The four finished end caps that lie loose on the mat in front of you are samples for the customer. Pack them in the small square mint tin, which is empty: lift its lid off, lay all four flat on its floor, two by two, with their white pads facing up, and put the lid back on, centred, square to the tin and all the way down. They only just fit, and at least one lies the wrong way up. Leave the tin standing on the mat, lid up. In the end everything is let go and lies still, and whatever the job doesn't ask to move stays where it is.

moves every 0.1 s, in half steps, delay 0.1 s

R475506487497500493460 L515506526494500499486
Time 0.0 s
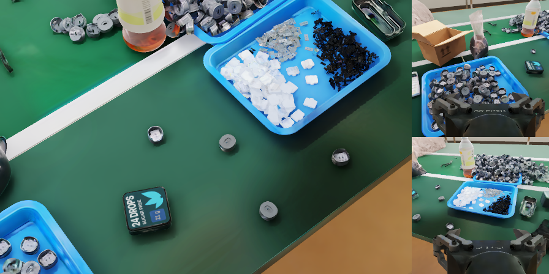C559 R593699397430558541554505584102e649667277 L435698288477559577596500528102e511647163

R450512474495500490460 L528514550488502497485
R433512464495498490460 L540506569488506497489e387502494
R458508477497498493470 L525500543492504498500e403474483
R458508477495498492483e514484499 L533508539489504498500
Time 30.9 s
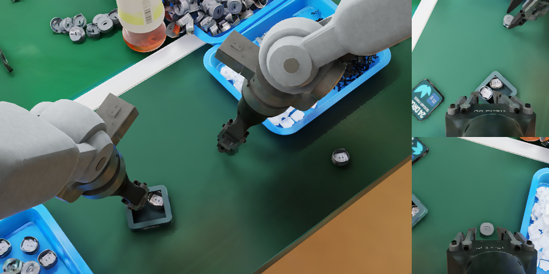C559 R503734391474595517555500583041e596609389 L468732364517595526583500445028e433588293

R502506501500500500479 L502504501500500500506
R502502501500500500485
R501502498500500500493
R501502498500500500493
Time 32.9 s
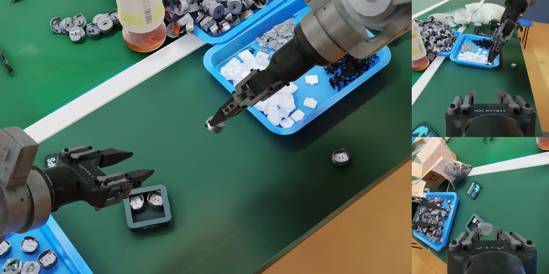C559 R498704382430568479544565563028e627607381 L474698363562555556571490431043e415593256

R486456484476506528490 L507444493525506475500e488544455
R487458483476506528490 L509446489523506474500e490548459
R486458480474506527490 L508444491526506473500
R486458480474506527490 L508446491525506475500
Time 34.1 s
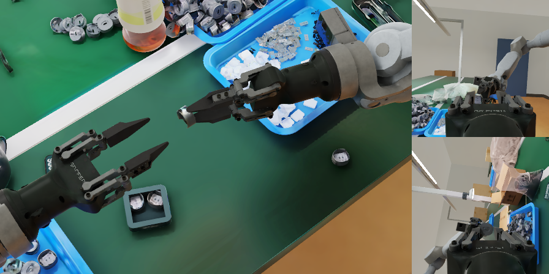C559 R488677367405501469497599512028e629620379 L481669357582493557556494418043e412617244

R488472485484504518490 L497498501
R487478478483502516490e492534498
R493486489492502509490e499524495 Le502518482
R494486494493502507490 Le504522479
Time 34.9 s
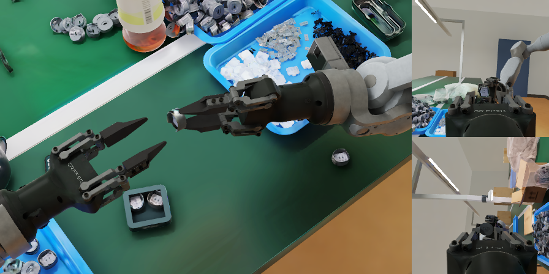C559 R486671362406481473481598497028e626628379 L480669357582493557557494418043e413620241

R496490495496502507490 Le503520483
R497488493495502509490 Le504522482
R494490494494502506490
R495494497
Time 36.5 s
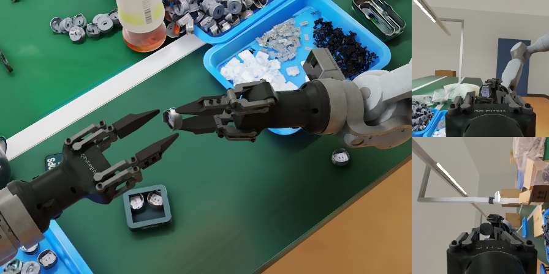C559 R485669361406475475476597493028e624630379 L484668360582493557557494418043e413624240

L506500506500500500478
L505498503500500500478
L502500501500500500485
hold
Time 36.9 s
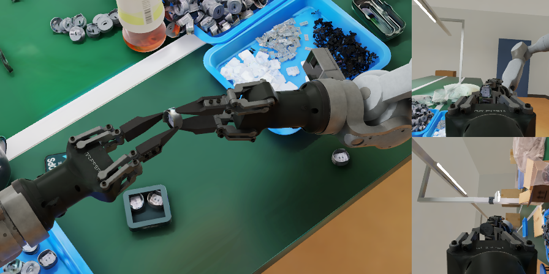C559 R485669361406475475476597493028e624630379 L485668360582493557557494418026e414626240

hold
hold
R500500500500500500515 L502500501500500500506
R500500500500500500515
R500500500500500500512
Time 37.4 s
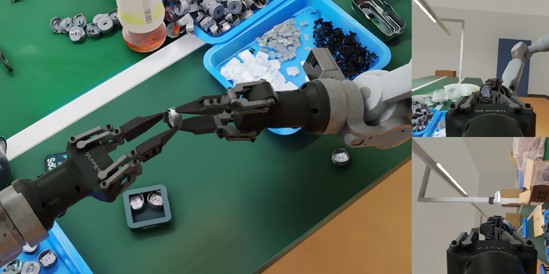C559 R485669361406475475476597493034e624630379 L485668360582493557557494418026e414626240

hold
hold
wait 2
R513504510 L495498497
R525508517 L490496494
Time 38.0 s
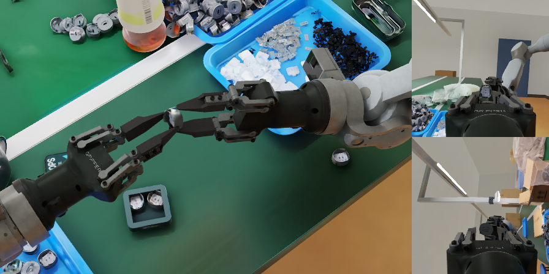C559 R485668361407475475476597492042e625630379 L485668360582493557557494418026e414625240

R543524522513498487500 L483520494488496512500
R554536519523496474500 L478546498479492522500
R557530526526496473500 L479550496477492526500e498486468
R556530520526496473500 L484552495475494525500e501490472
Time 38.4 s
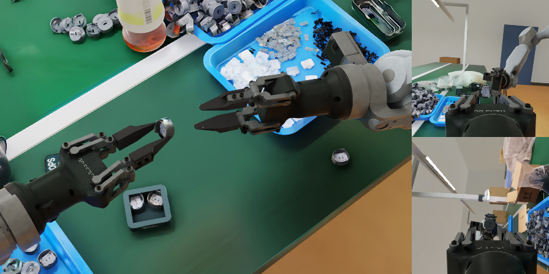C559 R493674364405488471487599503042e632624376 L482675360580508560560492421026e413622237

R557532521526496473500e561466465 L482546498478492524500
R558530519526496473500e559472461 L482548498478492524500
R556528520526498473500 L482550496477492526500
R554526519526496473500 L484552495477492526500
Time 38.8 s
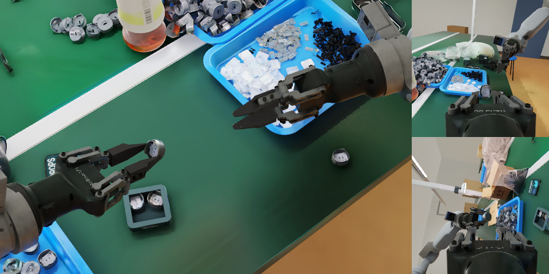C559 R505682368406514468507597521042e644617370 L478687359572534560566490426026e413620234

R554526519526494473500 L486550496475494525500
R556528520526496473500 L489552495475494525500
R554528519526496473500 L491550499477494526500e500504516
R552528518526496473500 L493552496477494526500e501508522
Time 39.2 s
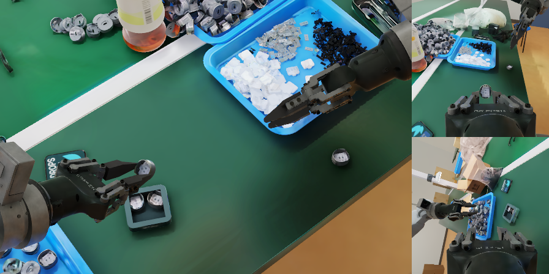C559 R517689371413539469525588540042e652612363 L474699358560558556572490432025e412617236

R550530519526496476500 L494550499478492524500
R551532517525496475500 L494552499476494523500
R551534517526496473500 L494554499475494525500
R549534516526494473500 L493554500477492526500
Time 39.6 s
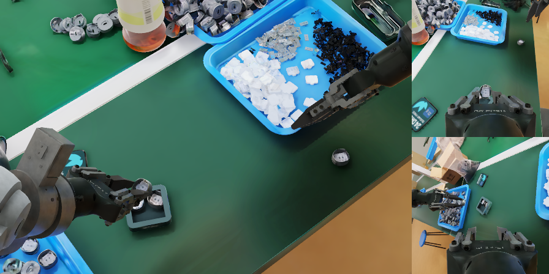C559 R528697375424560476540572556042e657610358 L472711358544577546578493437025e413618244

R546536514526494473500 L494554499477492526500
R543538514526496473500 L495556497475494525500
R540540511526494473500 L493556500475494525500e520434613
R541544509526494473500 L483556501476492528500e535408631
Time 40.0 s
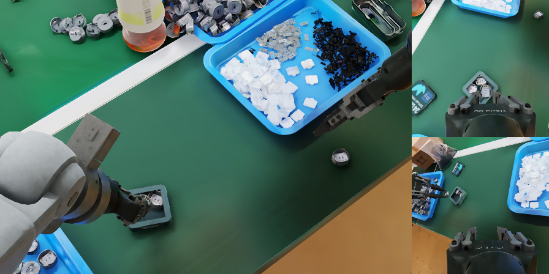C559 R538705379439578487550551570042e659609355 L472723357527590533582496443025e414616258

R537548509524494472500 L479532499486496519500
R537554504524494472500 L484510500498500508500
R531552500522494476500 L488502500e508468514
R526546495517496480500 L493500500e513460522
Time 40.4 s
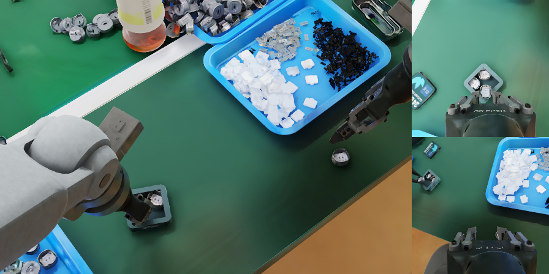C559 R546715382456590502556526579042e658609357 L470728357517595526583500444025e418606273

R521538496513496482500 L495498501
R512524496506498490500 L496500500
R511520497505498491500 Le514464523
R515522502508498491500 Le521452531
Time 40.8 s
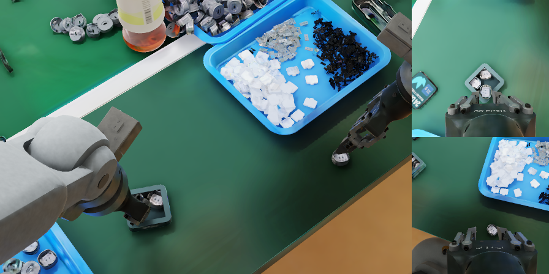C559 R549721383465593509556513582042e655610360 L470728357517595526583500445025e420601275

R511520497508498491500 L493498503
R511518497505498491500
R508516495503498495500 Le523458528
R511514497503498495500 Le526450535
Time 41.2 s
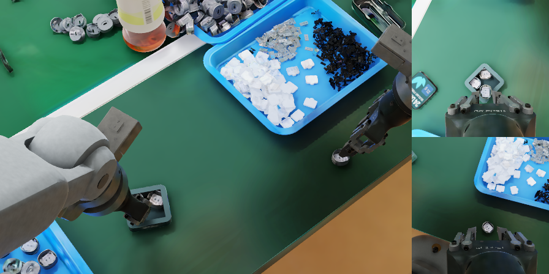C559 R551724383470594514556505583042e653611362 L470728357517595526583500444025e422597278

R511514497504500493500 L493498500
R508514498504500493500 L496500500
R508512495 Le522466525
R507508497e493492507 Le522466525
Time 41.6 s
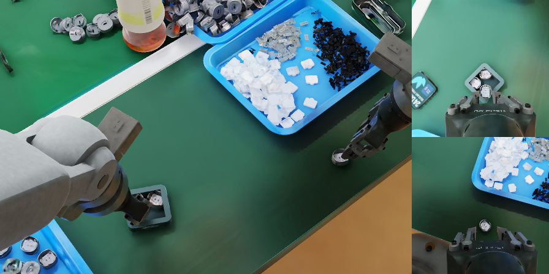C559 R552726384473595517555501583042e652611363 L470728357517595526583501445025e424592282

R505506499e493490507
hold
hold
hold
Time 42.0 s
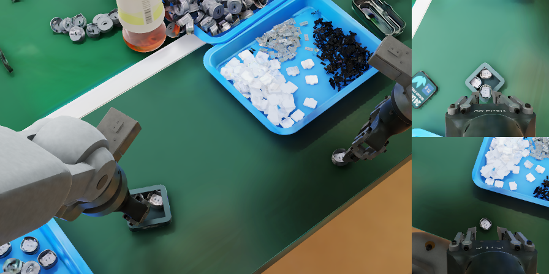C559 R552727383474595517555501583042e651610364 L470728357517595526583501444025e426589284

hold
hold
hold
hold
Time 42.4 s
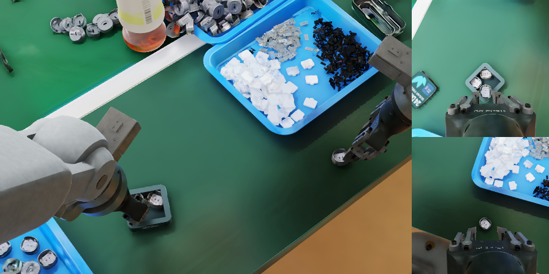C559 R553727383474595517555501583042e651610364 L470728357517595526583501445025e426588284

hold
L500502500
L499504502
L499508502
L500510500e515488518
R488514504 L502512497e517486522
R478528510e458496538 L497508498
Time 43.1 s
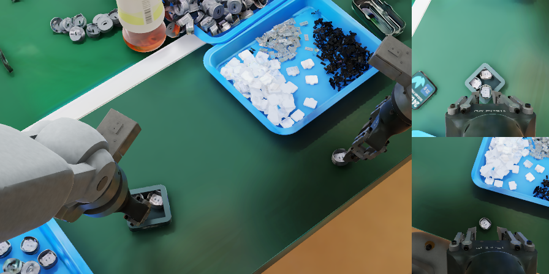C559 R552728384474595517555501583042e650610365 L470730357517595526583500445025e428588286

R488532504e460496534 L496510500
R500526504 L497512501
R502518501 L501514498
R503512499 L501512498e509498512
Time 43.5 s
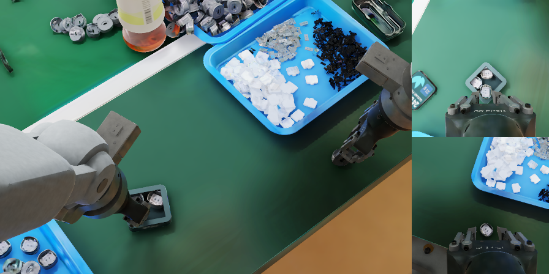C559 R549733385474595517555501583042e645609370 L469731358517595527583501445025e429588288

R504506498501498498478 L500510496498500499514e509498512
R502504497501498498478 L498508492497500501506
R502504497498500499485 L497504498
R503504495498500499494
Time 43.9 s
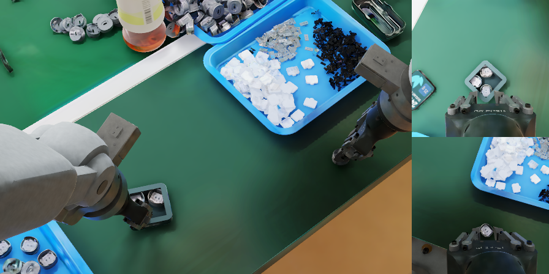C559 R549733385474595517555500584027e644610370 L470732358517595526583500445033e430587289

R503502495500500500494
R503502495500500500494
R503502495498500499504
R502486497 L501486498
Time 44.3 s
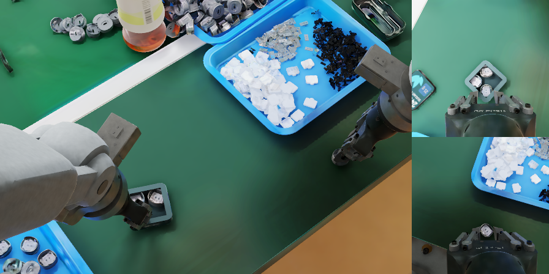C559 R549733385474595517555500584027e644610370 L469732357517595526583500445032e430587289

R502470497 L500472500
R468468495 L488472509500490500540
R436476489e448490539 L476480516501480498540
R423480481e430492549 L470486519503476499540
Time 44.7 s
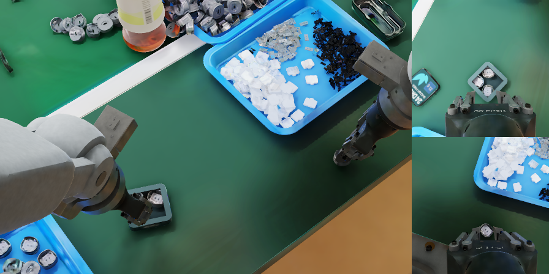C559 R547730383475596516556501583027e643609371 L468729358516595526586500449051e430585288

R427482481 L465484523502476501526
R425482480 L468484522500478500514e504486500
R423482481 L465484526502476501506e508484502
R426486478 L462488524502476501500
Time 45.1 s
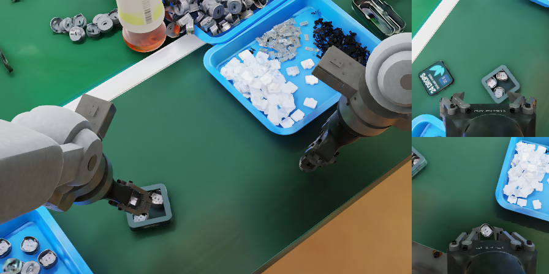C559 R533727378475595516555500583027e629608380 L462726362511595529594500465085e429584286

R427488481 L466490521500478500500
R427488481 L463490522502476501500
R426490483 L466496521502476501500
R425494480 L468500518500476500500e508498510
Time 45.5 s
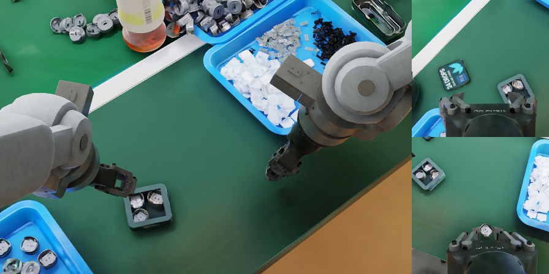C559 R519725373475595516555500583027e614610386 L454725366505595530598501482086e429584286

R425496480 L466500521500478500500e511496513
R425498480 L464502525502478501500
R424498482 L462504524502476501500
R427500481 L467508520500476500500
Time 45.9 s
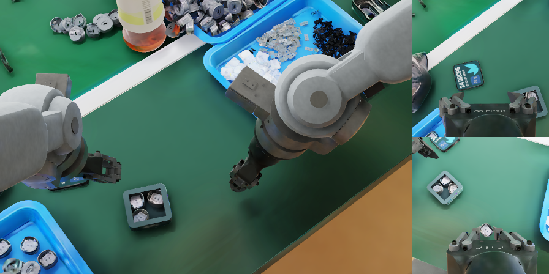C559 R505725368475595516555500584027e599612388 L448725369500595531600500499086e430585288

R427502481e434532500 L468506522502478501500
R427504481e437538496 L468508522502478501500
R433506480 L470508522500478500500
R453502488 L481504516500486500500
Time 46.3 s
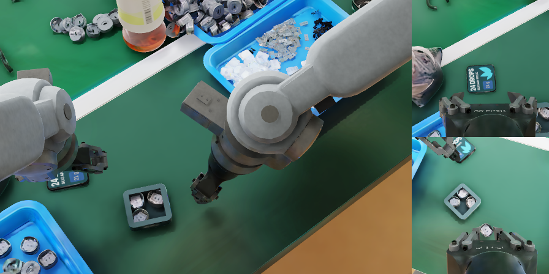C559 R491727364475595516555500584027e585617389 L441727373495595530599501516086e430588290

R462500493 L492500509
R464500494 Le509490508
R462500493 Le511488509
R470500496 L498496503
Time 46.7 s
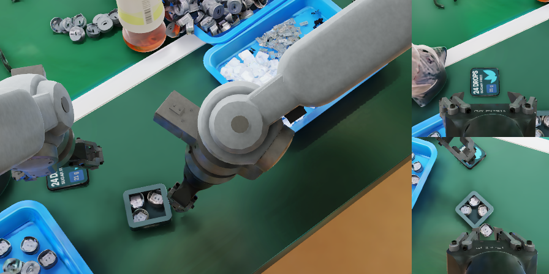C559 R484727361475595516555500584027e578620388 L440728374494595529598500520086e431589291

R476498497 L499498502
R479498499
R484498500
R486498501e493512496
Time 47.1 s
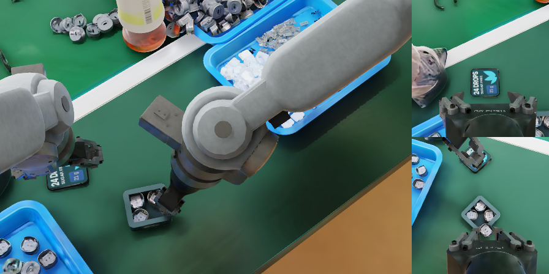C559 R480728360475595516555500584027e573621387 L439728374493595530598501520086e431588291

R484498500
R485498498
R485498498
R490498501
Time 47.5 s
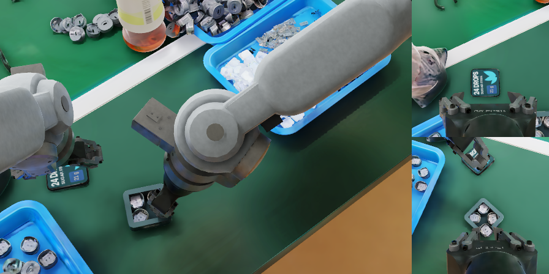C559 R477728359474595516555500584027e572622386 L439728374493595530598501520086e432588292

R493496503
R498496503
R496496502
R496496502
R498496503
R498496503
hold
R496498500
R494500499
R495502497
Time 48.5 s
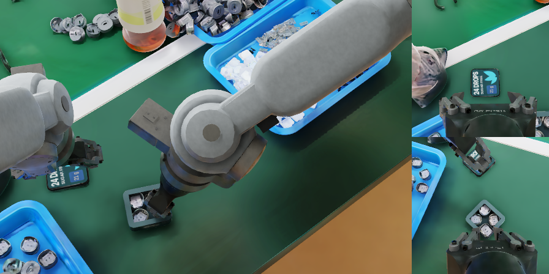C559 R476728359474595517555500584027e571623386 L439728374493595530598501520086e432588292

R498504499
R500506500
R500508500
R500510500 L496520521
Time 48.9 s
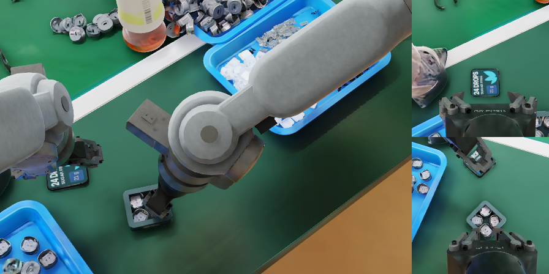C559 R476728359474595517555500584027e570623386 L439728374493595530598501520086e432589292

R501512498 L493540542
R503510499 L492534533
R503510499 L491520515
R501514498 L492518505
